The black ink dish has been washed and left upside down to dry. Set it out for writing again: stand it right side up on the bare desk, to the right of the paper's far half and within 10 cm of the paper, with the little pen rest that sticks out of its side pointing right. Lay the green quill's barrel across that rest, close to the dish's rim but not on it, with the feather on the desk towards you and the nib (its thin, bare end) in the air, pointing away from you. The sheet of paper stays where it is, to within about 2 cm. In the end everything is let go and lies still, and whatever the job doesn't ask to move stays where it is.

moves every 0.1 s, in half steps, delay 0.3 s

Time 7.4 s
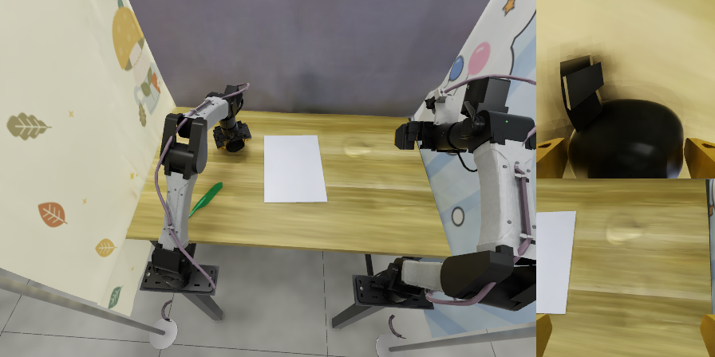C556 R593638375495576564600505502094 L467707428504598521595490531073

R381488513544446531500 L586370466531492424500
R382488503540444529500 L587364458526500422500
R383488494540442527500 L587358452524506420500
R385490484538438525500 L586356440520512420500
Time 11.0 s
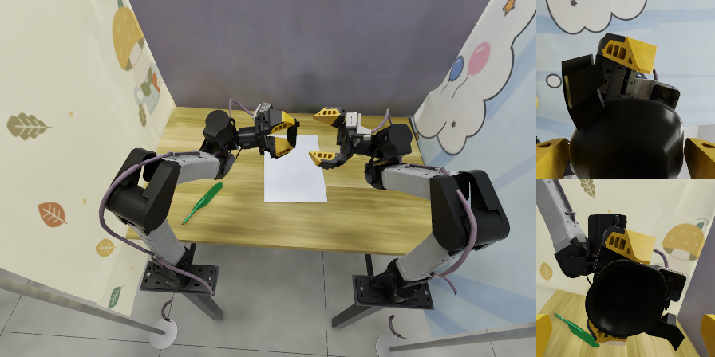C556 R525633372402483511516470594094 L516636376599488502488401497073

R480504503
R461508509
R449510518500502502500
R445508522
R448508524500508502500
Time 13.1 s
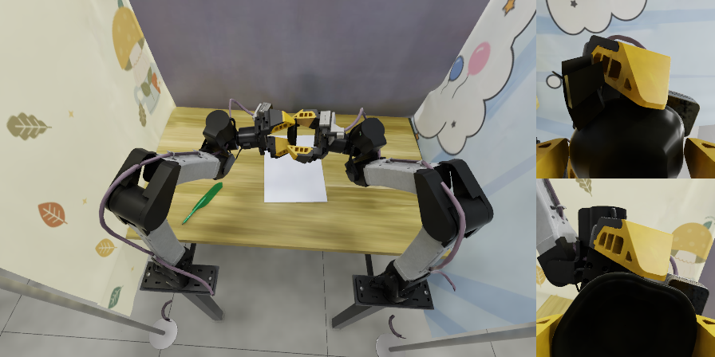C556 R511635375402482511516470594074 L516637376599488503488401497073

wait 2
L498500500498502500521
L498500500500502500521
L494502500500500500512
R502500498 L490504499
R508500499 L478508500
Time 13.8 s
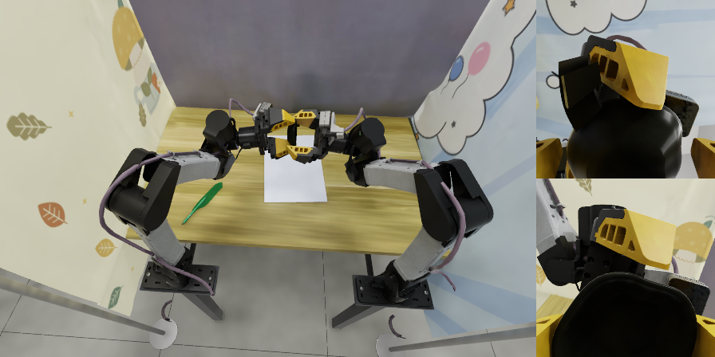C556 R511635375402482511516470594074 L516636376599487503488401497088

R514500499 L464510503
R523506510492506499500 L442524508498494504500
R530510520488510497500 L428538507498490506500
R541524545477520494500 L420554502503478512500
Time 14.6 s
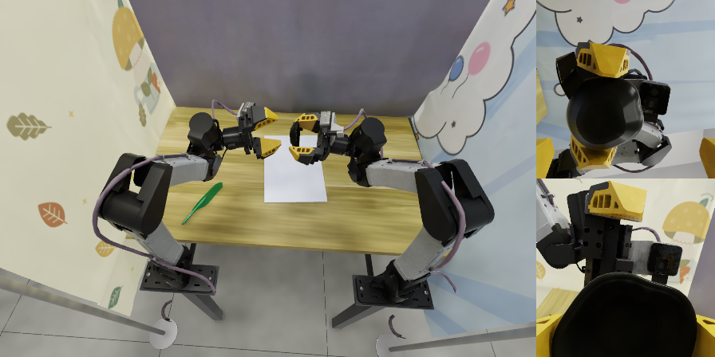C556 R514641379402488518520481596074 L504639378599489511490401494094

R566548610470554478500 L414588506540448551500
R570544609474552474500 L412590506541452561500
R572554607474552470500 L412594504539458569500
R577560601471548464500 L410596500534466578500
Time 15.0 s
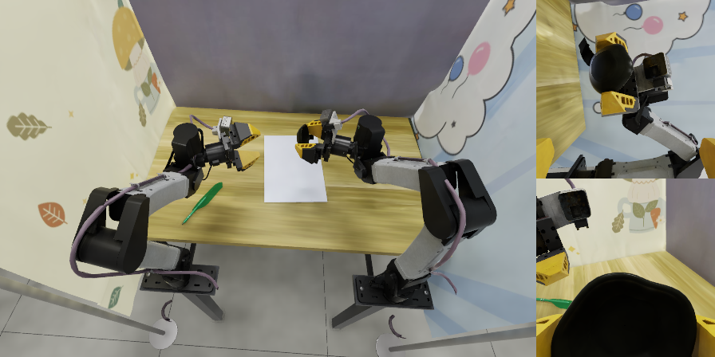C556 R520654390407506537538505593074 L493648377595503530506401491094

R581562598471546462500 L410598498530474582500
R585558592473542458500 L409596495524486584500
R586560586473538456500 L409592493520494587500
R590560578473534454500 L411584490514504587495
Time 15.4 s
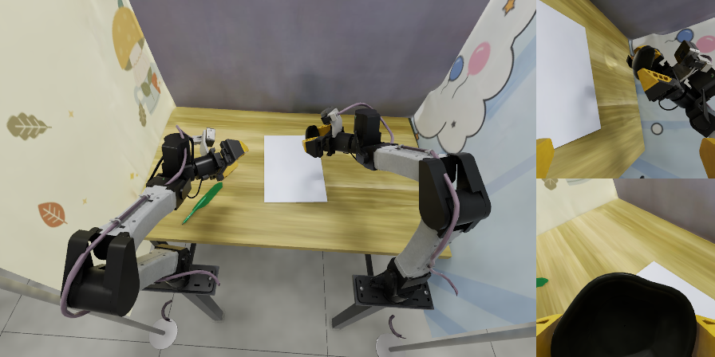C556 R531671406426539554564519574074 L479662375580530552543411484094

R592560574472532452500 L413568490512512587495
R593558567470528450500 L413562490508520586492
R595556563468524450500 L413564486502528584492
R588554556473520454500 L414570480492534579492
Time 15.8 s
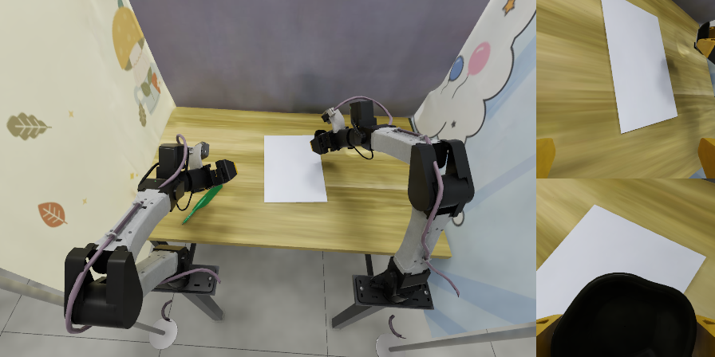C556 R543687415450570551581517556074 L466677371560559554576436486090

R582554552477516458500 L416568476485540575492
R565552541486512467500 L420566474481546570492
R553548536492508476500 L422562472479550566492
R536536525499506486500 L430562473478546556492
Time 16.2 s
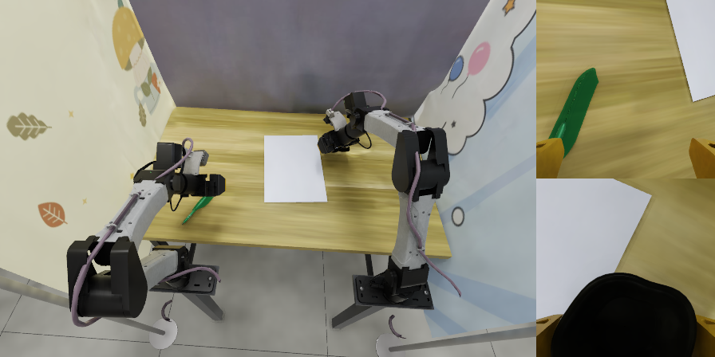C556 R556700420476591534589507544074 L454687366539581544592469477079

R526526522502504494500 L438562474479542546492
R516512521 L450558478482534533492
R514508521506502502500 L462554479484526525492
R512502521506502502500 L475546482487518517492
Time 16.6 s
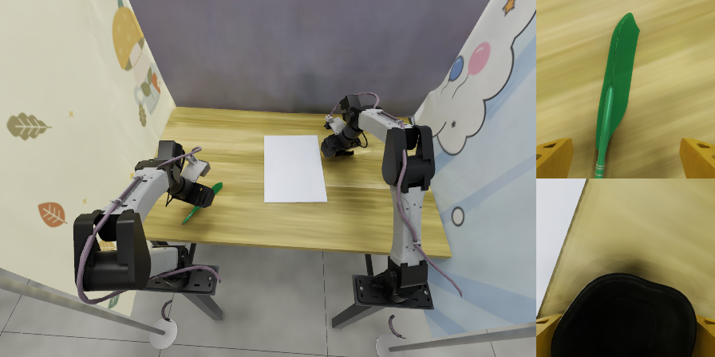C556 R561710422489596526591499541074 L444696363520594528591493459066

R511500519506502502500 L485542483489510509492
R511500515504502502521 L490536479490504505492
R511500515504502502521 L492532474490502503492
R511500515504504502511 L494530472488500501492
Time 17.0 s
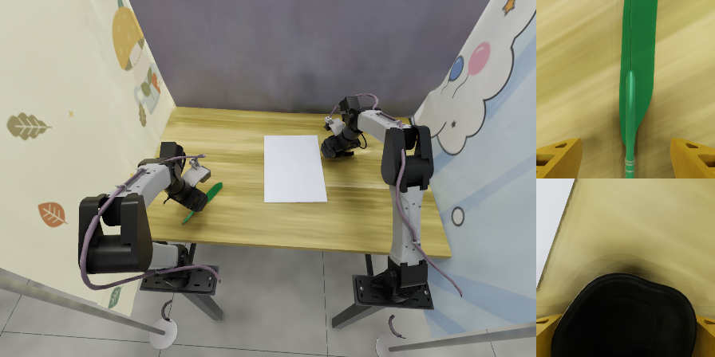C556 R562711423490596527591498541074 L439700362512597522585501448056

R511500515 L494526474490500501492
R509500511 L494526474490500501492
R505500510 L494526474490500501492
R501498508 L497520480490500501492
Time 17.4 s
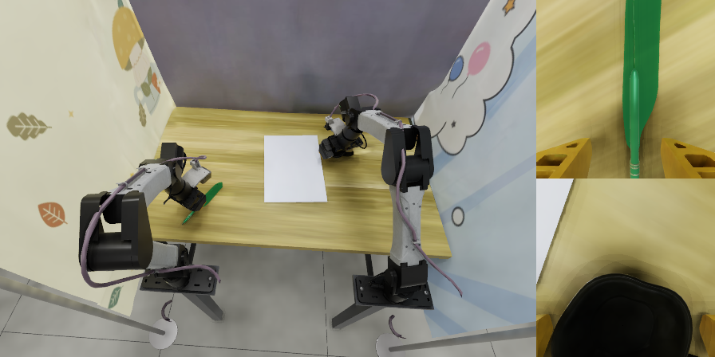C556 R562711423490595528591498541093 L438702363511597522584503446042

R498496506 L497512488494500500494
R498498504 L500506494
R500496502 L500504496
R500498502
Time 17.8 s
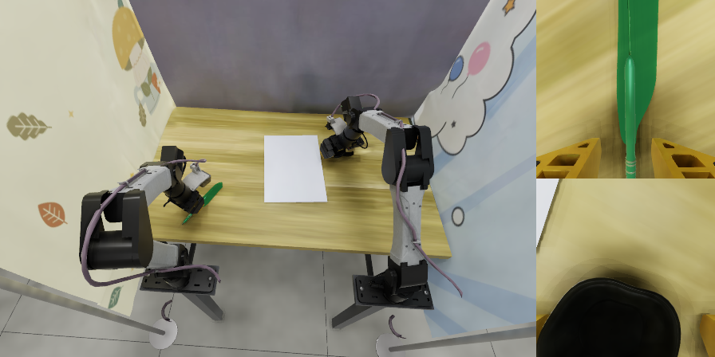C556 R563712424490595528591498540093 L438704360510598518584501446030

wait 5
R496498496 L499508492
R494498494 L499516486498498500500
R490476497 L499524486
R486454499502498500500 L499526492
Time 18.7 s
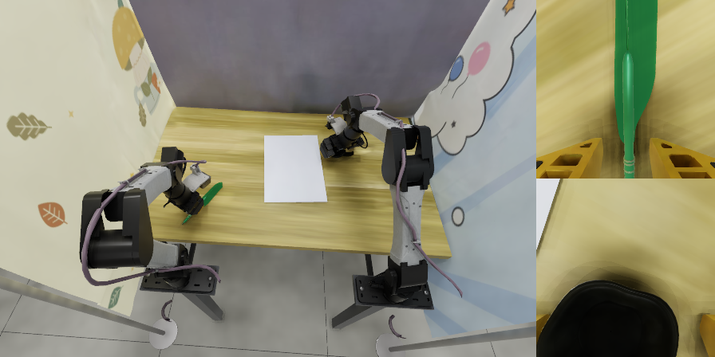C556 R563712425490595529592497540093 L438705359510598517584501446029

R488432501 L500526496
R490420501 L500526496
R492426495 L498516504
R491436493504498502500 L499508508502498500500
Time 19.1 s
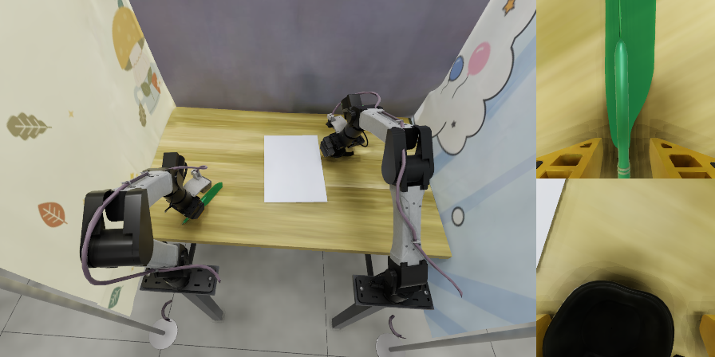C556 R563709425490595529592498539093 L438709358510598517584500446029

R491448491 L499508508502498500495
R492448495 L498508506500498500495
R492450499506498502500 L498508502498498500492
R492454497 L498508500498498500492
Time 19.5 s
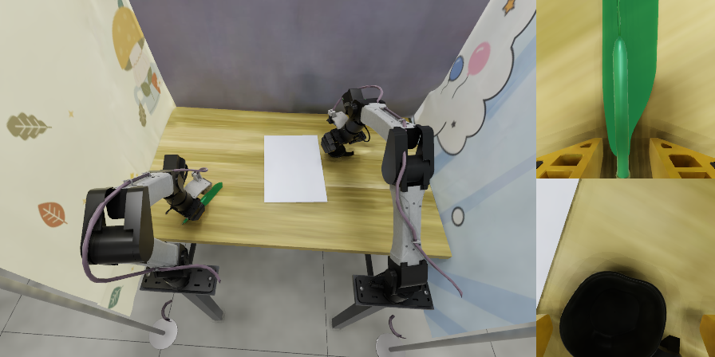C556 R563705425490596527592498539093 L438711358510598517584501446028

R492454499506498500500 L498508498498498500492
R492458497506498500500 L496508496496498502492
R492462499506498502500 L496508494496498502493
R492468499 L496508494496498502495
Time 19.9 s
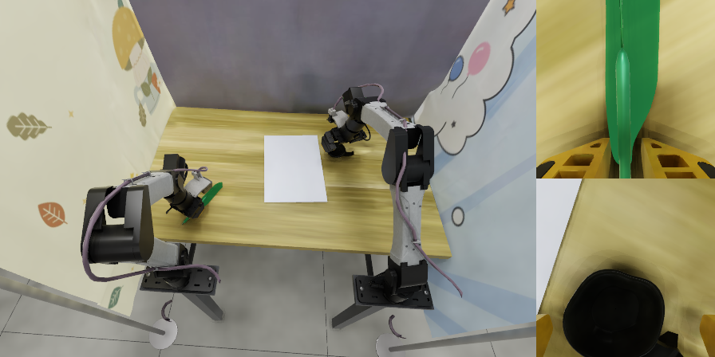C556 R563704425490596527592498539093 L438711359511598519584501446017

R494486496 L496508494496498502495
R496500496 L496508494496498502495
R498506496 L496508494496498502495
R498506496 L496508494496498502495
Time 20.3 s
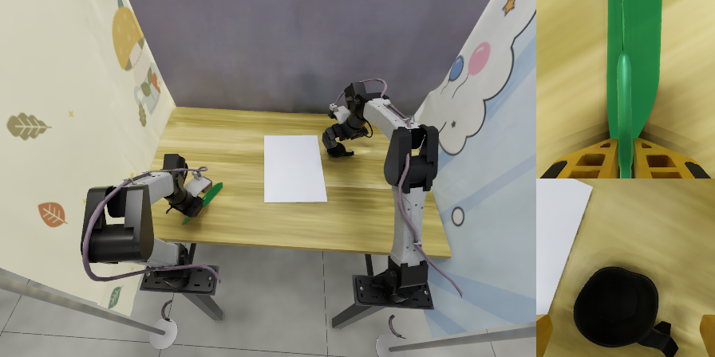C556 R563698425490595530592497540093 L438711359512597519584500446007

R500506498 L496508494496498502495
R500506498 L496508494496498502506
R500506498 L496508494
R500506498 L496508494
R500506498 L495508492
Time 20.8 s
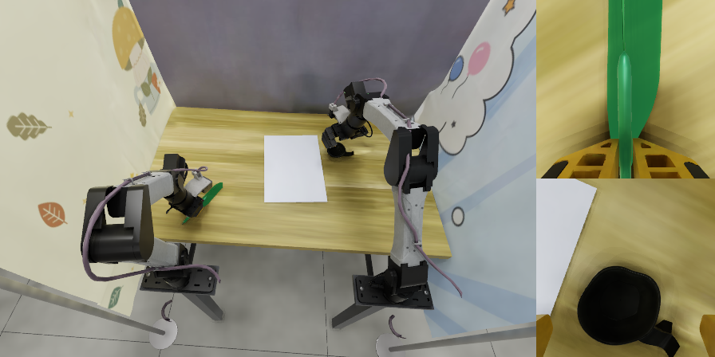C556 R563698425490595530592497540093 L438711359512597519584500446007

R500506498 L496508494
R500506498 L496508494
R500506498 L496508494
R500506498 L496508494
R500506498 L495508492
R500506498 L496508494
R500506498 L496508494
R500506498 L496508494
R500506498 L495508492
R500506498 L496508494
R500504498 L496508494
L496508494
L495508492
L496502494
L495496492
L496480494
L496464496
L502446504500502502500
L509430519508506503500
L538432527512520501500
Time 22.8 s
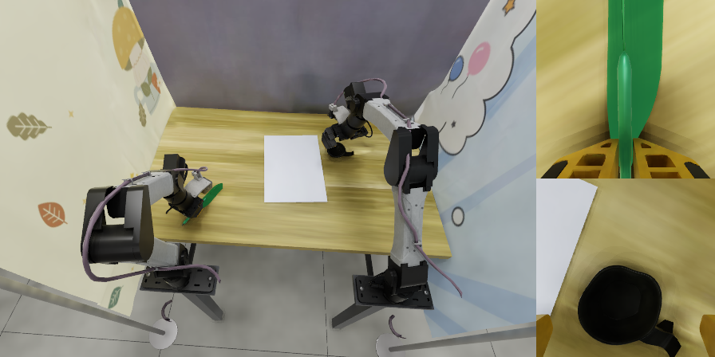C556 R563698425490595529592498540093 L438711358512598518584500446007

L564440525512532501500
L597456517510548499500
L617466512510556497500
L633474508508562497500
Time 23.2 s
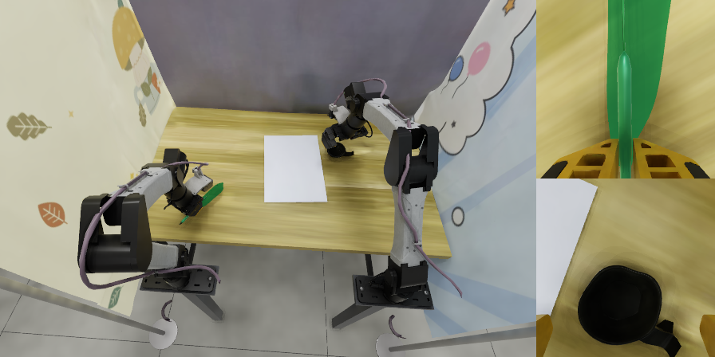C556 R563698425490595529592498540093 L441704356511599513581499442007

L639480504504566498500
L643482506504568498500
L647480507506568496500
L651480507508570493500
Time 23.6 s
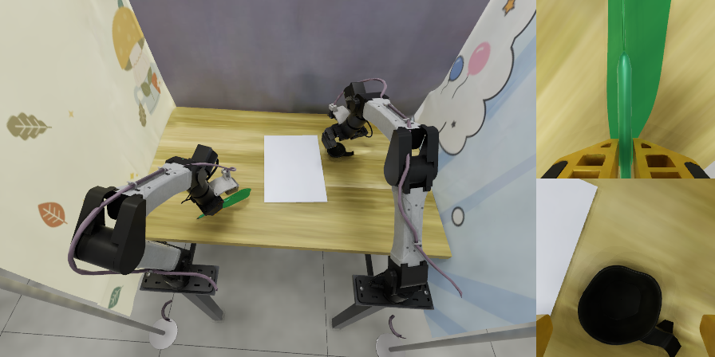C556 R563698425490595529592498540093 L456701356514598511561500421007

L653480505507572491500
L654482501505574492500
L656482497503576492500
L652486493501576492500
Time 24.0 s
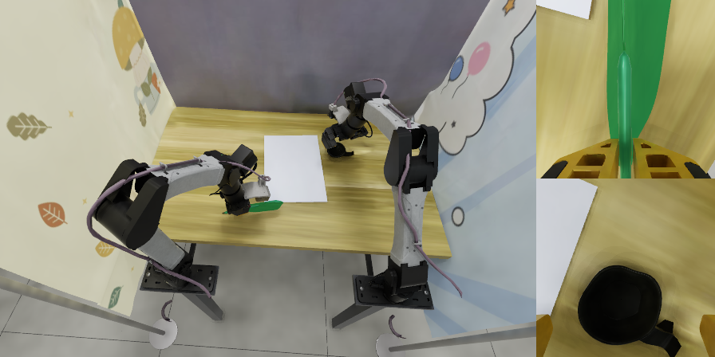C556 R563698425490595529592498540093 L481701356516599503523500403007

L646488490499574492500
L623500487499564492500
L607508486499556492500
L573520487498540494500
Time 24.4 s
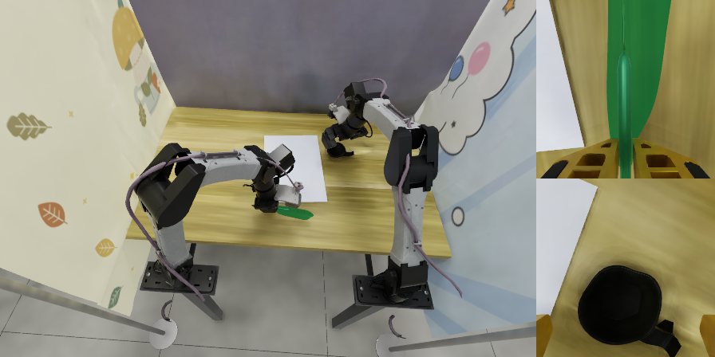C556 R563698425490595529592498540093 L504702357517599499485501401007

L553526488498528494500
L535524487498518494500
L533518492499512492500
L527510490497508492500
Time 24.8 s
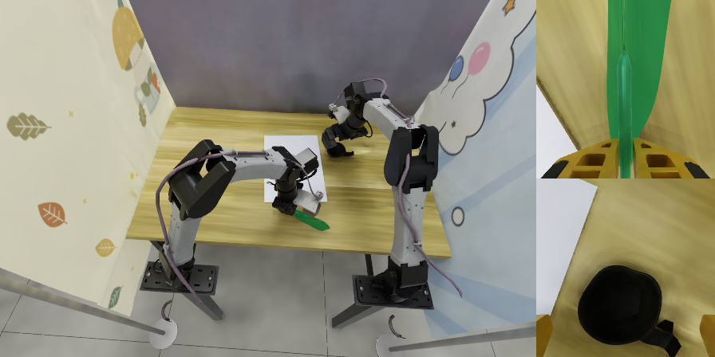C556 R563698425490595529592498540093 L517706356515599494460500408007

L521506486496506494500
L517504485496506494500
L517502485496506496500
L513502483496506496522
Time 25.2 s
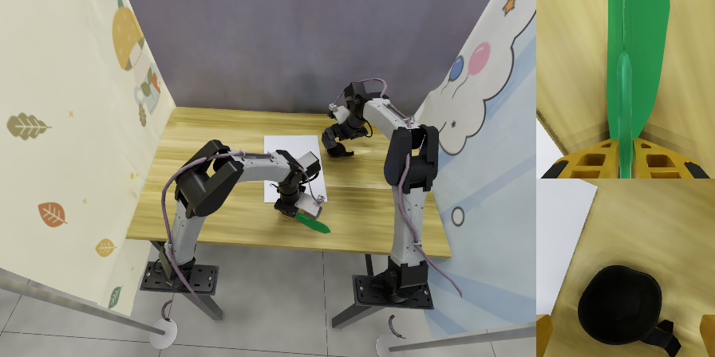C556 R563698425490595529592498540093 L519710357516599494457502410007

L513502481494504498522
L513502481494504496512
L511502485496504498500
L507500491
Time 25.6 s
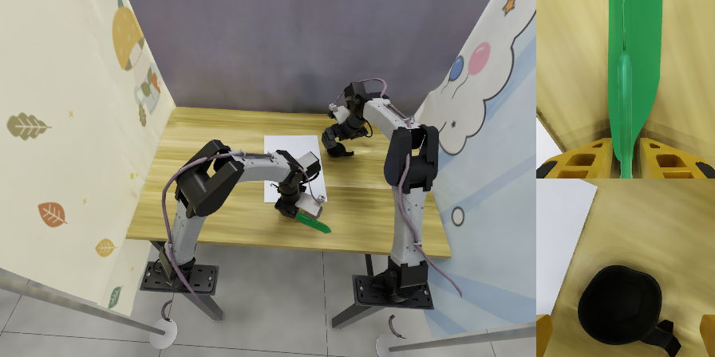C556 R563698425490595529592498540093 L520710357517598495457503410016

L506498496
L504498500
L504496502
L502498502
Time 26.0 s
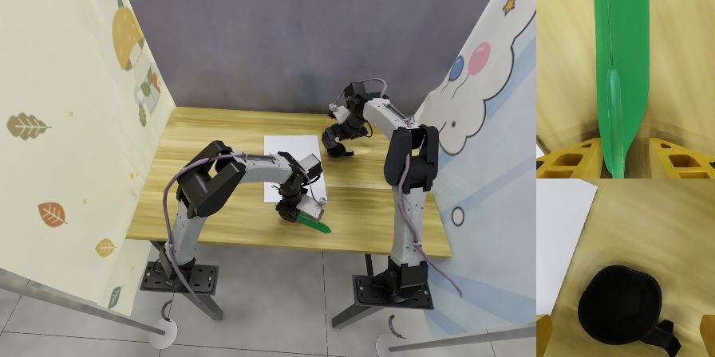C556 R563698425490595529592498540093 L521710355517598492455501411028

L502496502
L502496502
L502496502
L502496502
L502496502
L502496502
L502498502
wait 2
L500492502
L500486502
R500502500 L500474502
R498502498 L500462502
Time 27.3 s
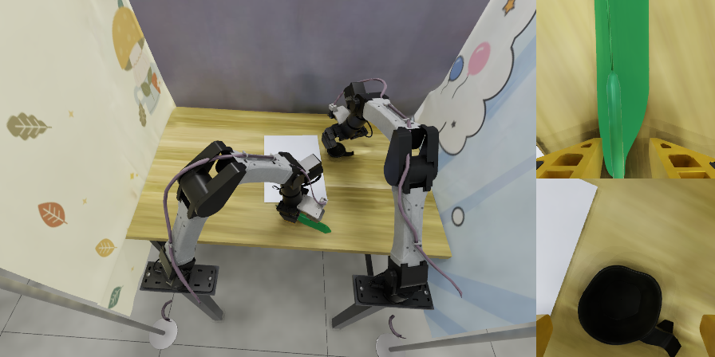C556 R563698425490595529592498540093 L521710355518598492455501411028

R489502485500496498500 L490446505502494496500
R480500473500492498500 L485430509504488494500
R460492453504482500460 L461418517505476492500
R446472442510476499460 L443414522507464489500
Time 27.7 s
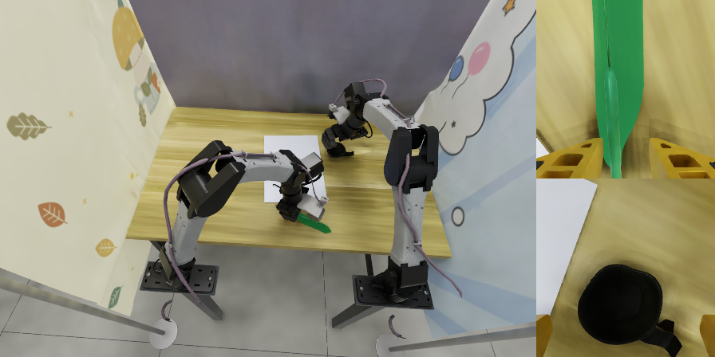C556 R563699424490595529592498540093 L521709355516598491455499411028

R428450419512466501460 L408424531505444490500
R415440410516460503474 L376442529500432494500
R406444398514456503485 L360454528498424496500
R406456392512454503500 L356458526498420496500
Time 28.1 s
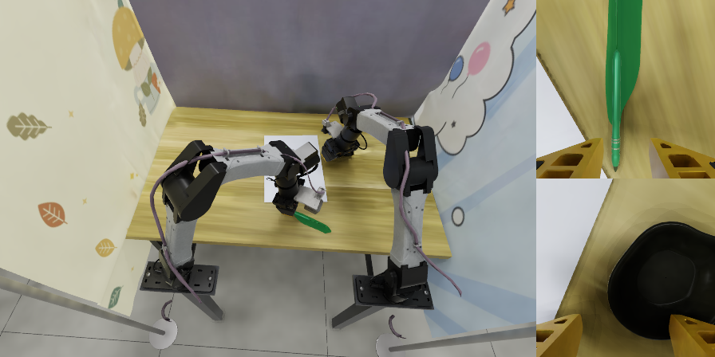C556 R557707412489597520588500547049 L516696356521598495463503407028

R406464388510454503500 L355458524500420496500
R408466388510454503500 L355460524500420496500
R408466390510456505500 L355462524500420496500
R408468392510456505500 L355464522498420496500
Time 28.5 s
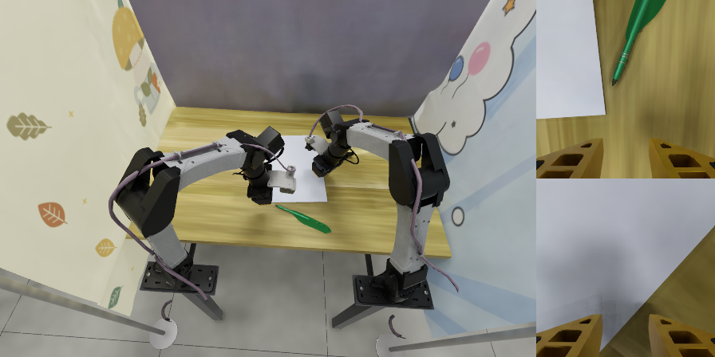C556 R544704395486597519577499563028 L498688360525597502494504400028

R415476404511462507500 L359466520498422496500
R424484413511468507500 L363468518498424496500
R441488436509478507500 L383474512498434496500
R452490451508486505500 L401476511500442496500
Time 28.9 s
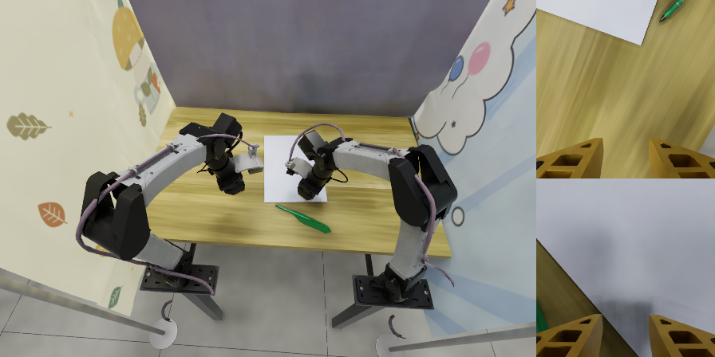C556 R528705370482598513557499582028 L473679365525596514540503408028

R468486476509494507500 L428480509502458498500
R477486490509498507500 L447480510504468498500
R486480503509502507500 L466482506504480498500
R488476507509502507500 L478484504504486498500
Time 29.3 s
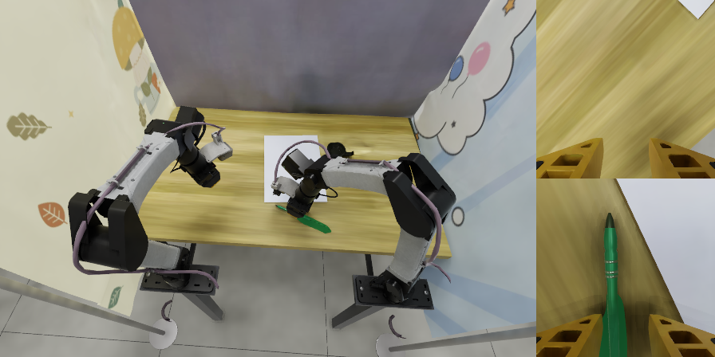C556 R519708357480598510544500590028 L455675367521596519568500427028

R491474509509500507500 L488486501504490500500
R491474509510500505500 L490488503506492500500
R489474509511500507500 L490488503506492500500
R489474511511500507500 L490490501506492500500
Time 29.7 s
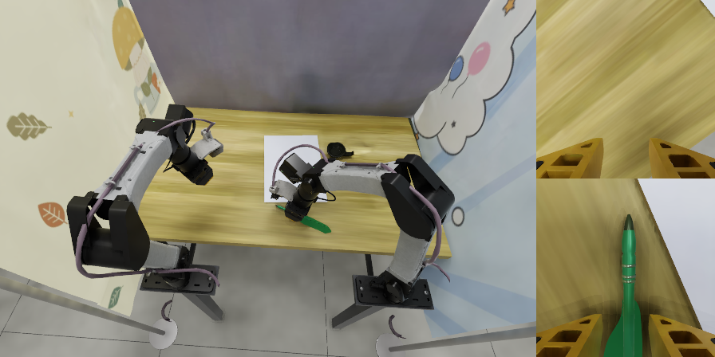C556 R518709356480597510544500590028 L451674368519596520574500433028

R493476509508500505500 L492492501504494500500
R496482506506500502500 L494496500
R498492504 L496500502
R498496504
